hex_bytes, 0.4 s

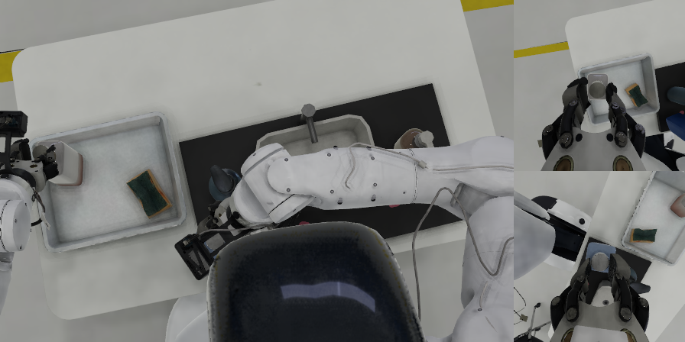R -73 1138 49, -44 84 -32, -58 1 81, 32. L -394 1142 207, 0 80 60, 100 -1 1, 30. Camera 1348, 0 99 15, 100 0 0

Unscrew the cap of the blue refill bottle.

800800800800800800FFF7C67F9822804735806FFF
